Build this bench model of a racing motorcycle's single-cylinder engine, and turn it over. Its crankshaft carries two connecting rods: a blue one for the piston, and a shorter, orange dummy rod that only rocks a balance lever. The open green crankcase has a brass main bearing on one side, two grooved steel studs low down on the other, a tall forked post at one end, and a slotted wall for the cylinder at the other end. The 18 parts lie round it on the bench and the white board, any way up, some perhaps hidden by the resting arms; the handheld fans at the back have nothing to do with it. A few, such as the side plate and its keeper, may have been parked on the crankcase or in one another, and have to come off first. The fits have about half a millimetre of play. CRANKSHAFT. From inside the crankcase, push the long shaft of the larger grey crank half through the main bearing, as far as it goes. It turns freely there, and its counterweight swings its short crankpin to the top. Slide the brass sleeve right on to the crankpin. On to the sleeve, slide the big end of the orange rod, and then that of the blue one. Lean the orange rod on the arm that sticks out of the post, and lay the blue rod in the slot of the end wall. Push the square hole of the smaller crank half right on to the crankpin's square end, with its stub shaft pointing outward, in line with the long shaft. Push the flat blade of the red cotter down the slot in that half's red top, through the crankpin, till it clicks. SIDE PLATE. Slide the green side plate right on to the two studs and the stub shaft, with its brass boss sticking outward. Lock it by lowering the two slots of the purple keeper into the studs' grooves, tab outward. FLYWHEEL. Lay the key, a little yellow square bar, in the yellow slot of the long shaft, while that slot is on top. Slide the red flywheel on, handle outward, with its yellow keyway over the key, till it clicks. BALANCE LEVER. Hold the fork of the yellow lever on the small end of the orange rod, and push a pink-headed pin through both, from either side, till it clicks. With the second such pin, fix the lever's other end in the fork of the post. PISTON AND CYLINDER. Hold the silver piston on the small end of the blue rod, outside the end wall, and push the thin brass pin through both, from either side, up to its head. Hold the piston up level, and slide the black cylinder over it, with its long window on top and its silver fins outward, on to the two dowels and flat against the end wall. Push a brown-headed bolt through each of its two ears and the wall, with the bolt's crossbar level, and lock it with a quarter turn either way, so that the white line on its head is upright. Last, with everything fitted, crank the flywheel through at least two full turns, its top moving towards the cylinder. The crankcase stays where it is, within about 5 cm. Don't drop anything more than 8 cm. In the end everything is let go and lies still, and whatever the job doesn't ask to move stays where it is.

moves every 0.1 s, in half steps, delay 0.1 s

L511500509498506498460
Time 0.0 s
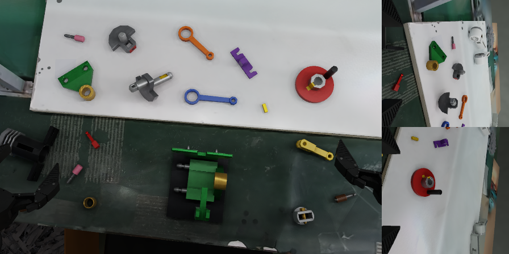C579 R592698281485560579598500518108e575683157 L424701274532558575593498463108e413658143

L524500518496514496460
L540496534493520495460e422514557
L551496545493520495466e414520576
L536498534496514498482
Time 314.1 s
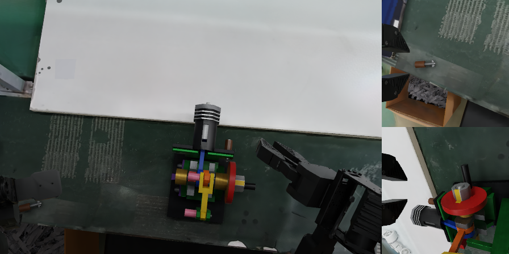C579 R541692273465576554413452511031e633619188 L407710243474596495519500402036e366626207

L494514497498496502500
L494510497
L496512496
L496512496500496502500
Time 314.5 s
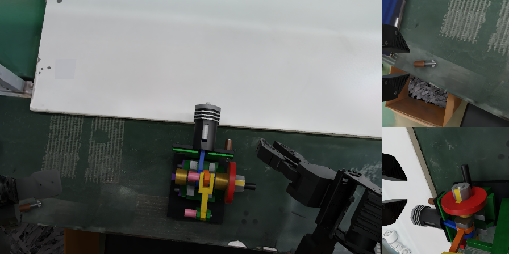C579 R541692273465576554413452511031e633619188 L406713243473596494521500402036e366627207

L494512499
L496508496
L498504496
hold
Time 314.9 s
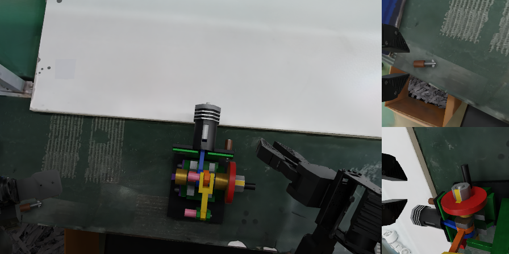C579 R541692273465576554413452511031e633619188 L405715243472596494522500402036e366629206

hold
hold
hold
hold
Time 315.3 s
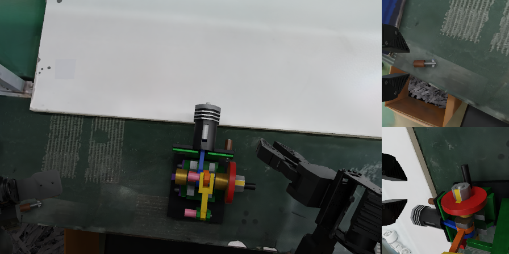C579 R541692273465576554413452511031e633619188 L405715243472596494522500402036e366630206

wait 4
L514508521493508491500
L528516539486516479500
L529502563496512484500
L523492562503506492500
L529488561502506496500
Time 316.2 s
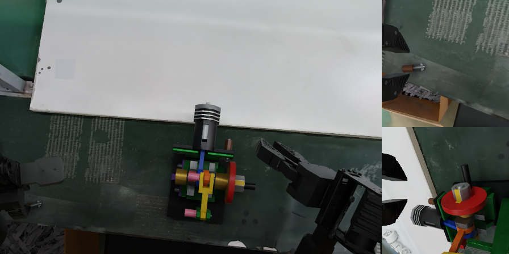C579 R541692273465576554413452511031e633619188 L410717248481597488515491402036e367630208

L533486567500506496500
L524488554
L526490554502504498500
L538494554498504496500
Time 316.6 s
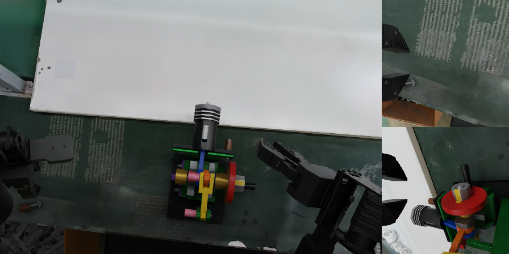C579 R541692273465576554413452511031e633619188 L416715258484598487512488401036e369627222

L544488570502504496500
L538498536501498506500
L532510499500492518500
L504504463501490526500
